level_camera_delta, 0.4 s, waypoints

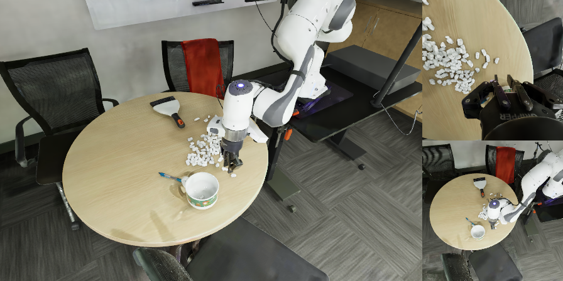R 72 689 571, -4 100 -3, 40 -1 -92, 31. Camera 776, 1 69 72, 100 -1 0

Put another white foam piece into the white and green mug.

R525544517502515496500
